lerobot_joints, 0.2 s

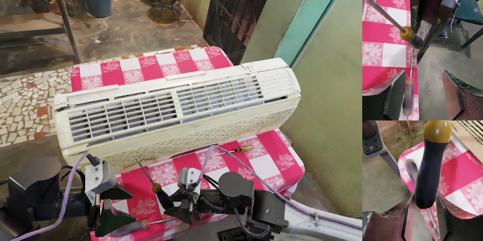R joints 57 39 21 -1 -14 2, 119 -54 165, 30 90 -33, 93 -36 -12, 32. L joints -41 51 42 -16 48 5, 119 46 241, -2 -95 -30, -97 -6 25, 56. Camera -20 15 777, 54 -22 -81, -23 -97 11
{"right_j1.pos": 56.6, "right_j2.pos": 39.4, "right_j3.pos": 20.6, "right_j4.pos": -1.0, "right_j5.pos": -13.9, "right_j6.pos": 2.5, "right_grip.pos": 36, "left_j1.pos": -40.9, "left_j2.pos": 51.3, "left_j3.pos": 41.6, "left_j4.pos": -16.5, "left_j5.pos": 47.6, "left_j6.pos": 4.6, "left_grip.pos": 64}

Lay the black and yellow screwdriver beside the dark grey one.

{"right_j1.pos": 64.9, "right_j2.pos": 39.1, "right_j3.pos": 16.5, "right_j4.pos": 21.6, "right_j5.pos": -3.7, "right_j6.pos": 11.6, "right_grip.pos": 0, "left_j1.pos": -39.9, "left_j2.pos": 47.3, "left_j3.pos": 36.3, "left_j4.pos": 2.5, "left_j5.pos": 50.6, "left_j6.pos": -8.1, "left_grip.pos": 65}
